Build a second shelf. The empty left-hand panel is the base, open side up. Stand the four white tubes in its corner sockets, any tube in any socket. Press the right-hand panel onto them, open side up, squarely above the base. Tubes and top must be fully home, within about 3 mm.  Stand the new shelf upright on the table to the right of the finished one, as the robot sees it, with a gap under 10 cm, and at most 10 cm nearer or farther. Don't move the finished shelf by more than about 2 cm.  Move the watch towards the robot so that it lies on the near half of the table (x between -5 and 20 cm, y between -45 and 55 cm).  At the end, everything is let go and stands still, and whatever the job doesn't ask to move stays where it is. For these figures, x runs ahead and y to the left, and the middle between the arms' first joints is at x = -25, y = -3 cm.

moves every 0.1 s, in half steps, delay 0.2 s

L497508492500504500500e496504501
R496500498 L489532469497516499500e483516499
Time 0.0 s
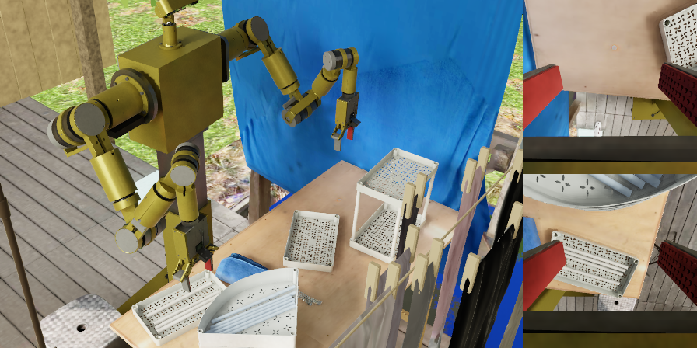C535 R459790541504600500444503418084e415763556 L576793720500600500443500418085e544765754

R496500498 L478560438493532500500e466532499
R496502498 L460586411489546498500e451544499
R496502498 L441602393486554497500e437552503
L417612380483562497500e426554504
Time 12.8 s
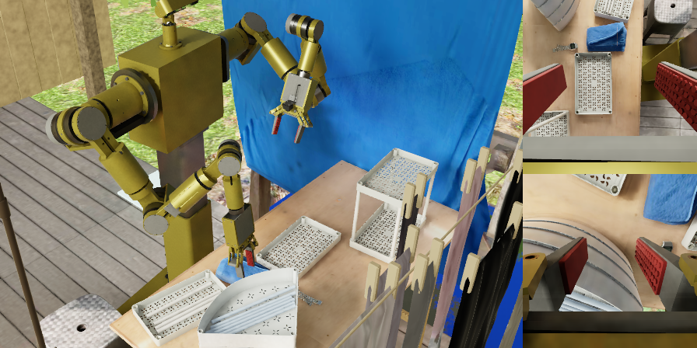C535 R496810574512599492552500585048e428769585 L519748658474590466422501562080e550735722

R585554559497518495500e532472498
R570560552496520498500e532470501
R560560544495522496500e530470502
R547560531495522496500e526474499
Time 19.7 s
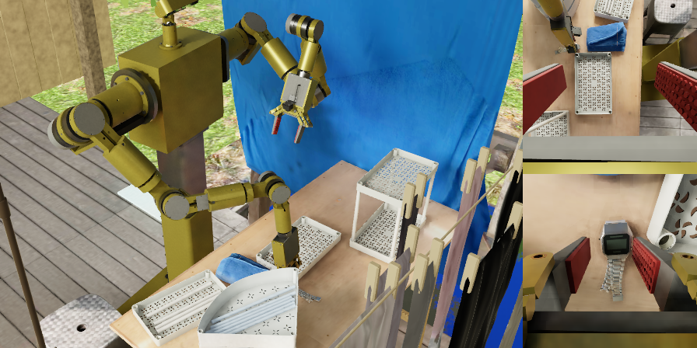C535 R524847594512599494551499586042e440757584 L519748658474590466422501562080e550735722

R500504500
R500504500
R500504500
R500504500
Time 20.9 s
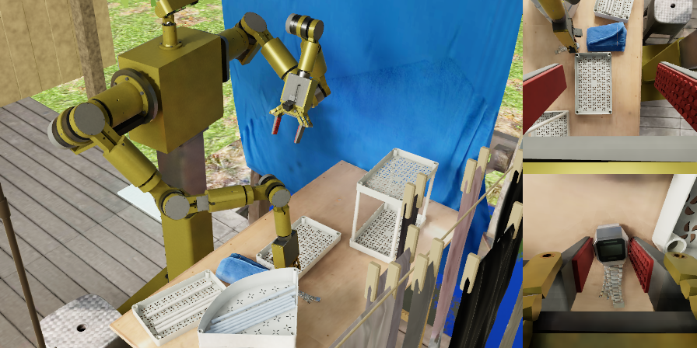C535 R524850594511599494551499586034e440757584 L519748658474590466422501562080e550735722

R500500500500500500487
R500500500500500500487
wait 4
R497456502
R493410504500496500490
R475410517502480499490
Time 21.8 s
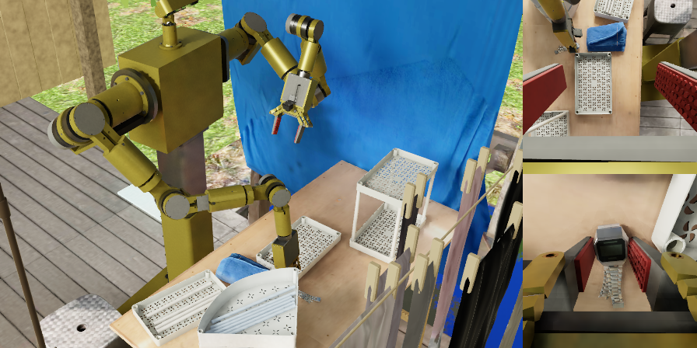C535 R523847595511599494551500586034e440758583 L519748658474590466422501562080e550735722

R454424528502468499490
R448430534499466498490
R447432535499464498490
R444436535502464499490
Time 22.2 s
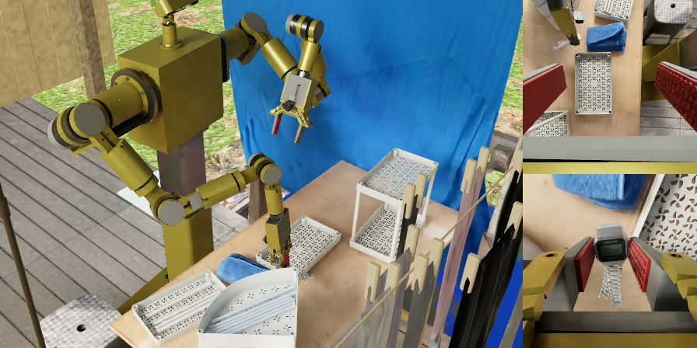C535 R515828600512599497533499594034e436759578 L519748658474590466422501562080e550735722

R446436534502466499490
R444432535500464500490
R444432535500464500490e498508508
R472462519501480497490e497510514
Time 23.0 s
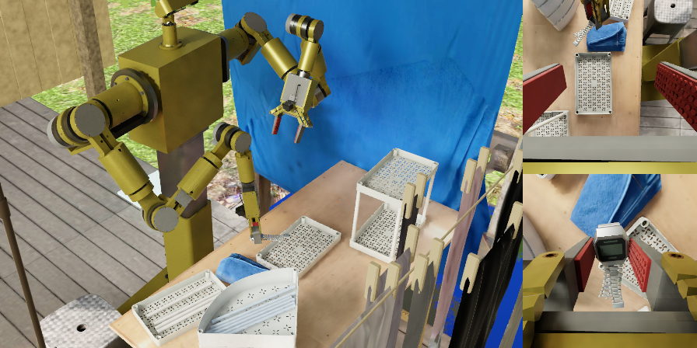C535 R498809610513599501496499600034e433762576 L519748658474590466422501562080e550735722

R502506506500498500490e500502507
R499526520501490502490e494514521
R492550539499478503490e484530537
R488568558501470502490e478542553
R484580573502464503490e468548564
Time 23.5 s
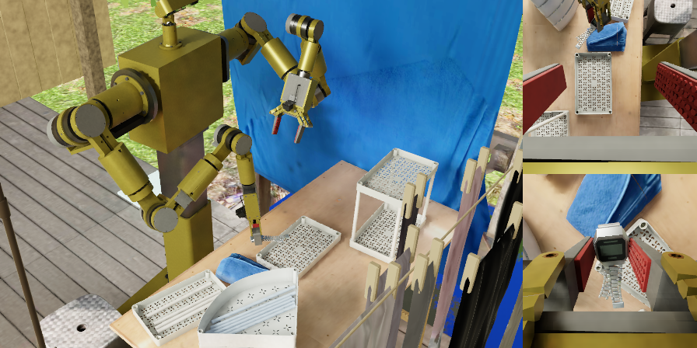C535 R498815613512599502488499599034e431766580 L519748658474590466422501562080e550735722

R478584582501460502490e463548575
R471582587501458502490e456546578
R466576590501458502490e456540578
R469566583500462500490e457532572
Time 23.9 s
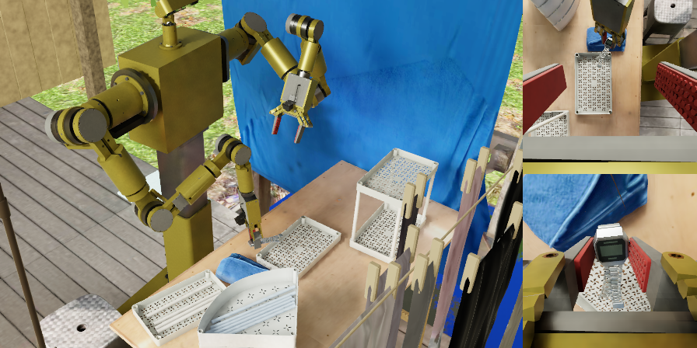C535 R493834632510599506454499589034e423775596 L519748658474590466422501562080e550735722

R471552572500466500490e463524563
R477536556502474499490e472516548
R486520533502486499490e482508527
R494506513e495502511
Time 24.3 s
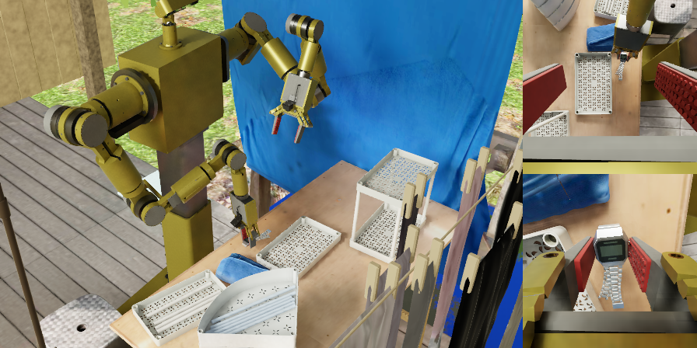C535 R489843645509599509436499577034e417780607 L519748658474590466422501562080e550735722

hold
hold
hold
hold
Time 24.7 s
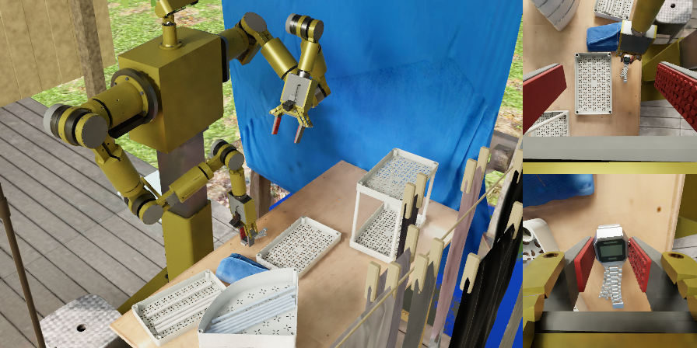C535 R488844647509599509434499575034e415781609 L519748658474590466422501562080e550735722

R500512500
R500522500
R497526499
R497526499
R499514498498500501517
R499504498498500501517
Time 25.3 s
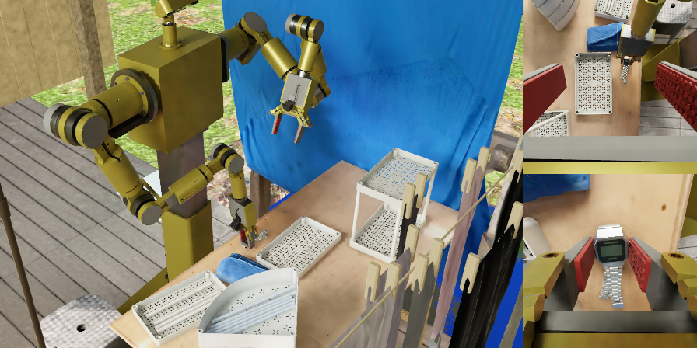C535 R488849647510599509434499575034e414781609 L519748658474590466422501562080e550735722

R500500500500500500515
R502500499500500500505
hold
hold
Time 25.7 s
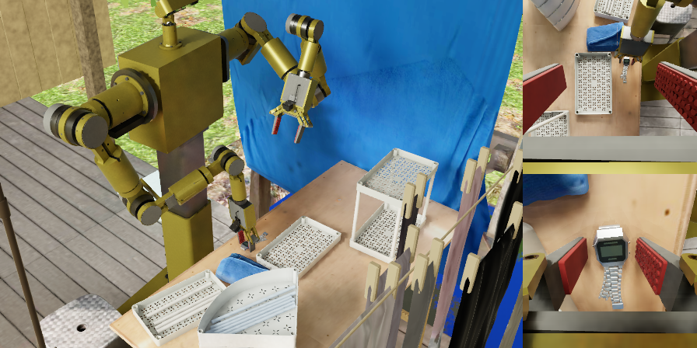C535 R488850647509599508434499575048e414781609 L519748658474590466422501562080e550735722

hold
R496462493
R490424485498500501500
R480428463494500506491
R470442443492502510491
R465446437492502510485
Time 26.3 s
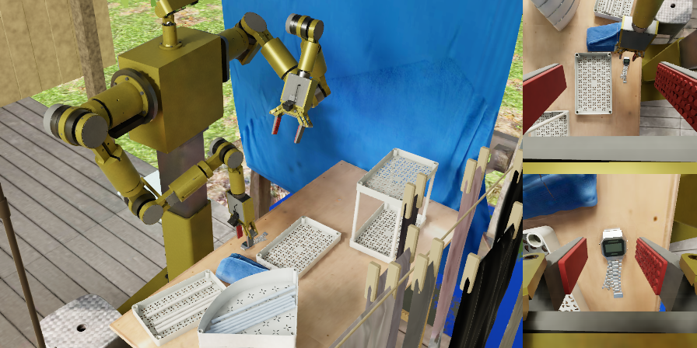C535 R484837641505600505434499575043e417780608 L519748658474590466422501562080e550735722

R465448437492502510493
R467448436491502508488
R466446434491502508493
R465448437492502510488e523486466
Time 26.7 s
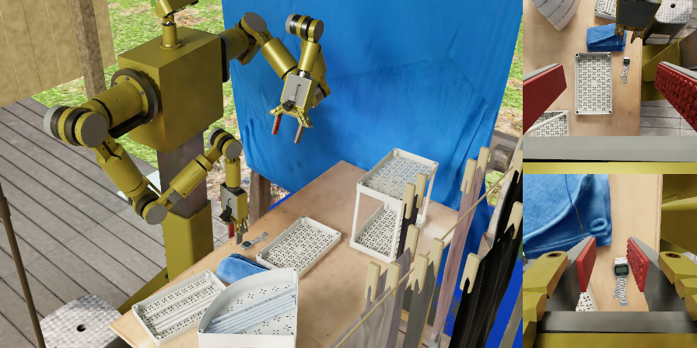C535 R477827628498600499435499576029e420778605 L519748658474590466422501562080e550735722

R464448435491502511493e524484460
R466446431489502509488
R466446434492502510493
R481472464496500505500
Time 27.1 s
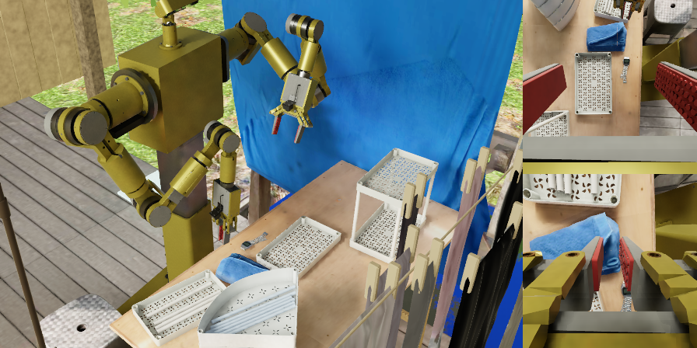C535 R468815614490599492436499577013e423776600 L519748658474590466422501562080e550735722

R498494494e503496486
Re502498489
hold
hold
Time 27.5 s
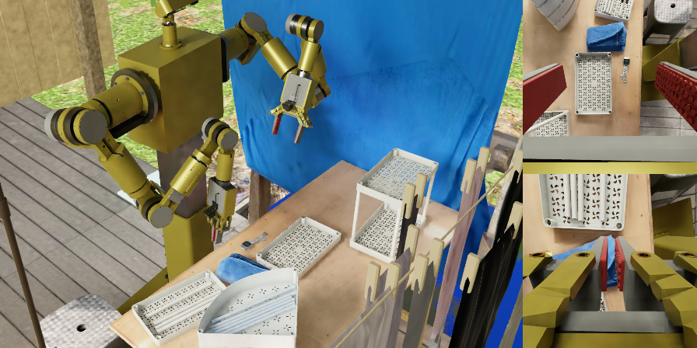C535 R465812609487599491436499577007e425774597 L519748658474590466422501562080e550735722

hold
R491516479498502504500e489506488
R465558430490504514500e462518458
R430600369482506524500e429528422
R396616322477506530500e405528400
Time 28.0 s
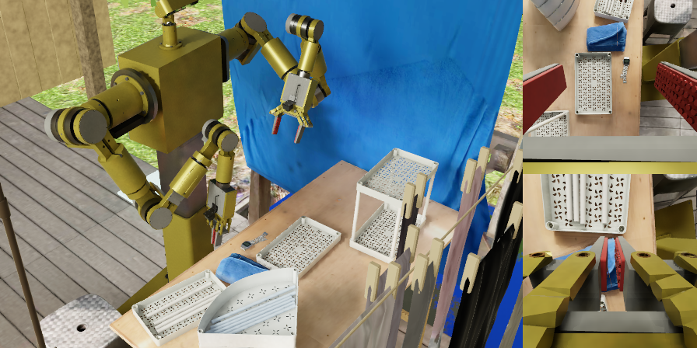C535 R463817603483598488437499578007e420776591 L519748658474590466422501562080e550735722

R379602307475506531500e400518401
R382574324477506527500e412506415
R421540385485502517500e442498445
R466514453493500507500e477498477
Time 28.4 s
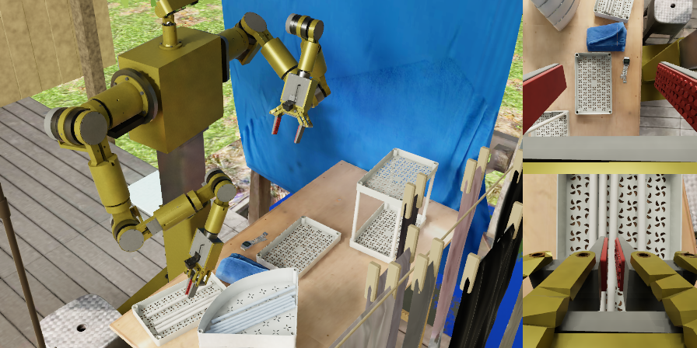C535 R440839565463589473440499580007e405780575 L519748658474590466422501562080e550735722

R492502491
hold
hold
hold
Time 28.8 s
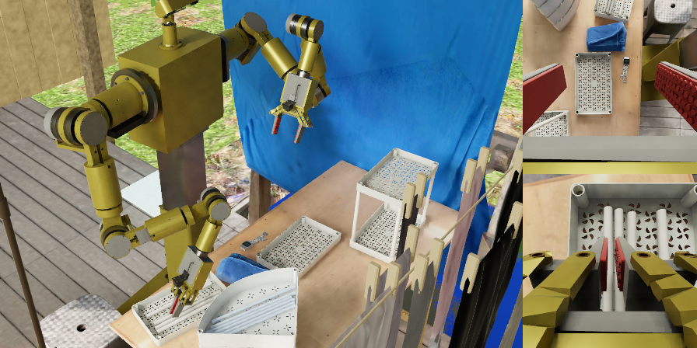C535 R436840559460587471440500580007e399780570 L519748658474590466422501562080e550735722

R500502500500502500493
R500504500500500500493
R500504500
R499506498
R498506501
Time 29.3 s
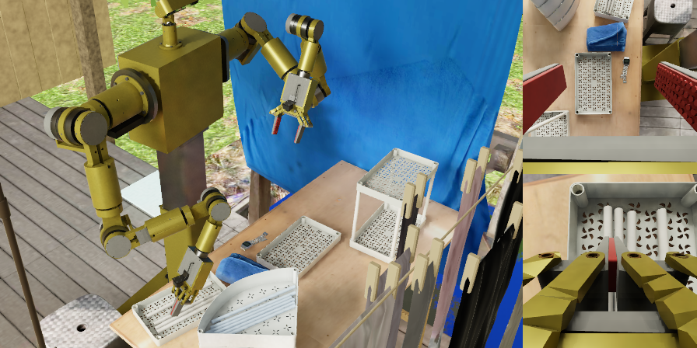C535 R436841559460587471440500580000e399780570 L519748658474590466422501562080e550735722

R498504501
R499504498
R499506498
R499506498
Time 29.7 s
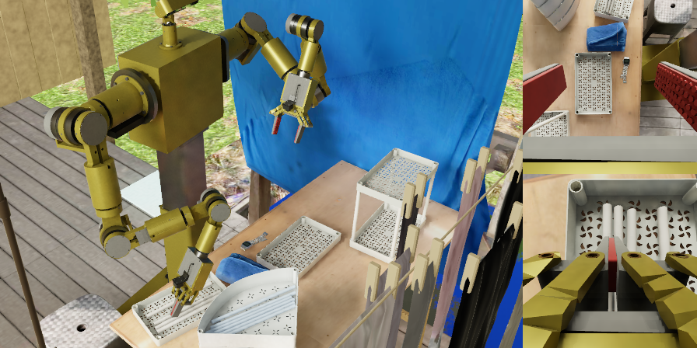C535 R436842559460587471440500580000e399780570 L519748658474590466422501562080e550735722

R500504500
R500504500
R500504500e498506511
R500504500e496506512
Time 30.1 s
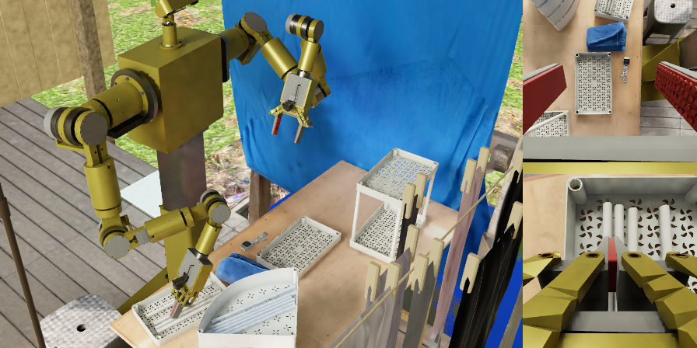C535 R436843559460587471441500580000e399780570 L519748658474590466422501562080e550735722

R499506503
R498506501
R500506500
R500506500
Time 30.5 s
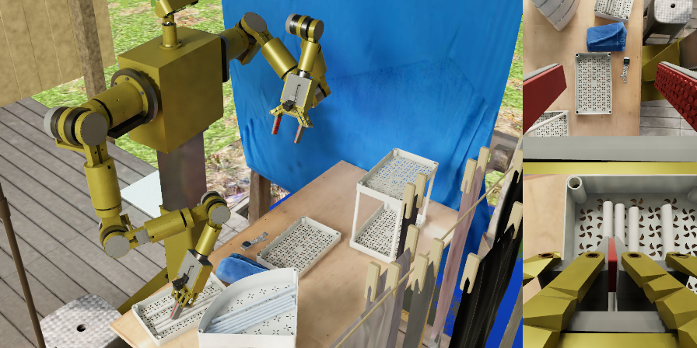C535 R435844559460587470440500580000e398781571 L519748658474590466422501562080e550735722

hold
hold
R500504500
R500506500
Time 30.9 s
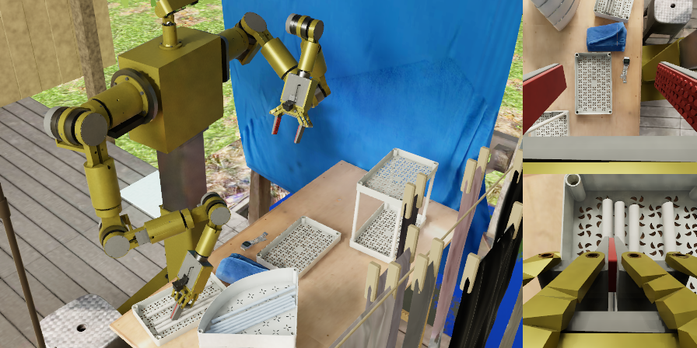C535 R435845559460587470440500580000e398781572 L519748658474590466422501562080e550735722

R499504498
R500500500
R500500500
R500500500
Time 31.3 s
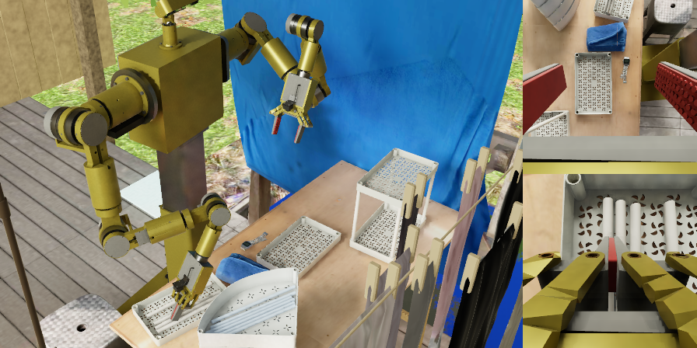C535 R436845558460587470440500580000e398781572 L519748658474590466422501562080e550735722

R500496500
R501496502
hold
hold
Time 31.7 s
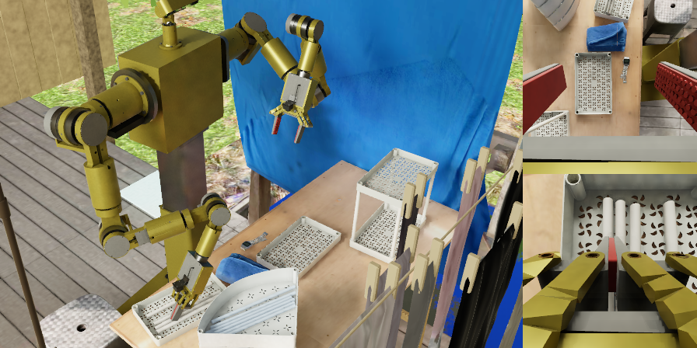C535 R435845558460587470440500580000e398781572 L519748658474590466422501562080e550735722

R504500495
R506500491
R508500490
R508500490
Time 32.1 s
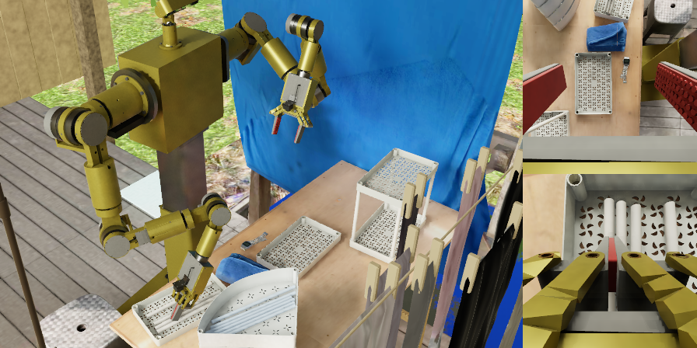C535 R436845558460587470440500580000e399781571 L519748658474590466422501562080e550735722

R506502491
R506502491
R505500489
R505500489
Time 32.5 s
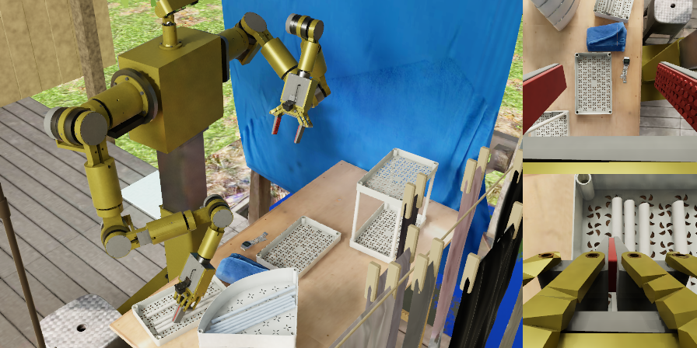C535 R438845556460587470440500580000e400780570 L519748658474590466422501562080e550735722

R508502490
R508500490
R498494504
R488490515
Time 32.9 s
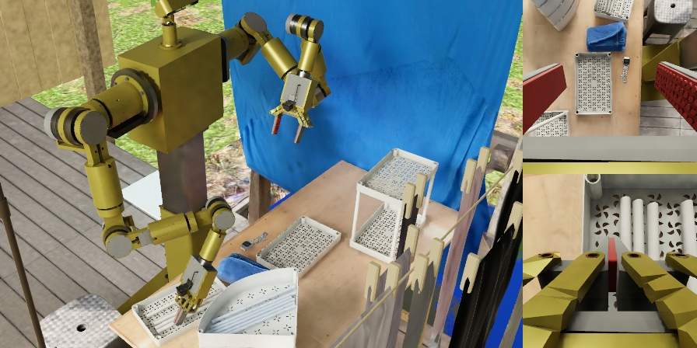C535 R439845554460587470440500580000e400779570 L519748658474590466422501562080e550735722

R488492515
R488496518
R486500522
R489502517
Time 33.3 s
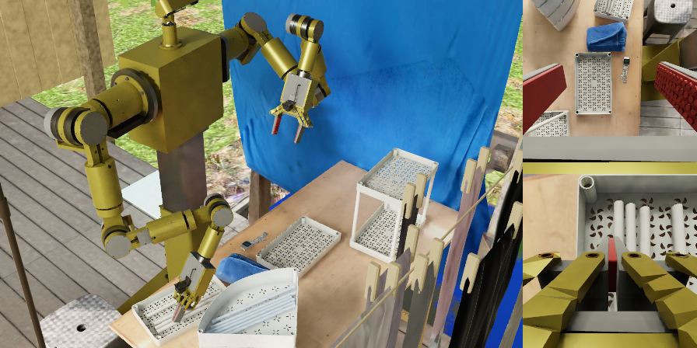C535 R436843557460587471441500580000e399780571 L519748658474590466422501562080e550735722

R488500518
R484500520
R488502518
R492504513
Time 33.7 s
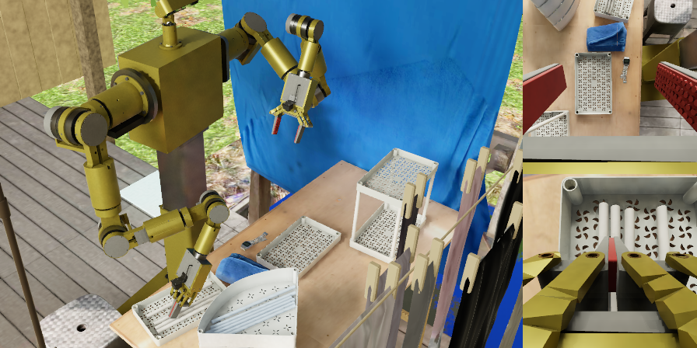C535 R434843560460587471441500580000e397782572 L519748658474590466422501562080e550735722

R492508510
R496510505e494508516
R498508501e496506515
R496504508
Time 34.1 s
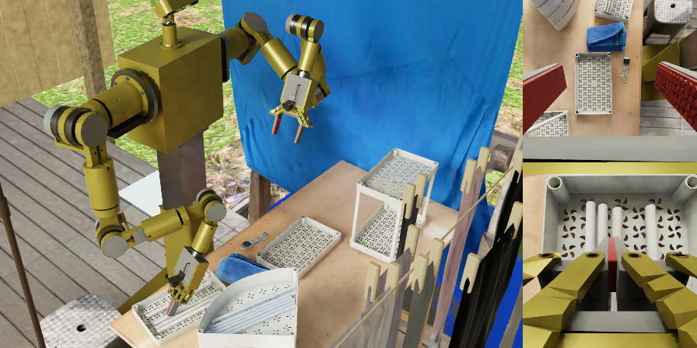C535 R432845562460587470440500580000e395783574 L519748658474590466422501562080e550735722

R494502509
R492500510
R493500512
R493502512
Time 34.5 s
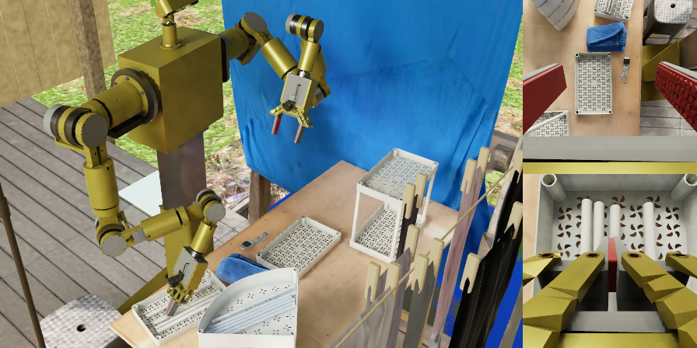C535 R431845564460587470441500580000e394784576 L519748658474590466422501562080e550735722

R491502511
R492500510
R493500512
R479478526500500500523e486512529
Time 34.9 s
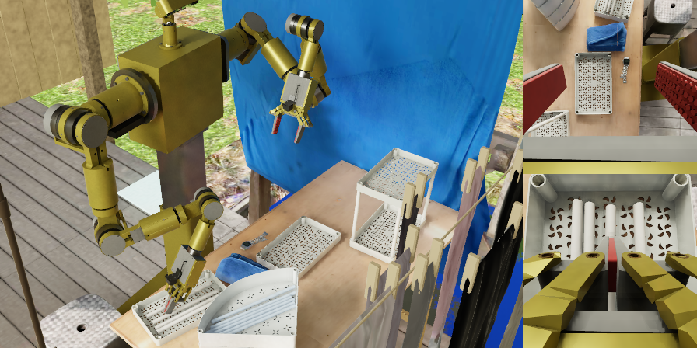C535 R429845566460587470441500580000e393785579 L519748658474590466422501562080e550735722

R464454540500500500523e482516541
R478474529502500499520
R497496507502500499505
hold
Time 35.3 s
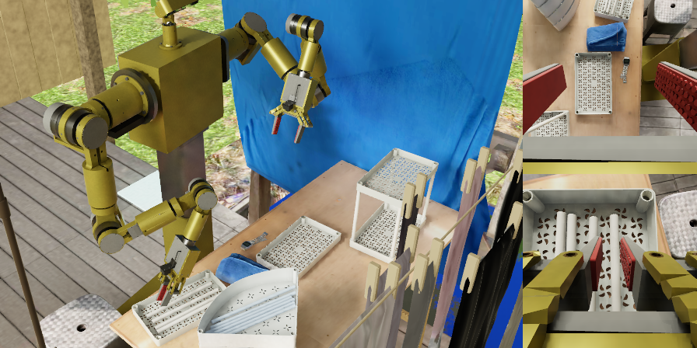C535 R424839572460587470440500580021e391786582 L519748658474590466422501562080e550735722

hold
R496510498
R492518496
R491518494500498500500
R491518494
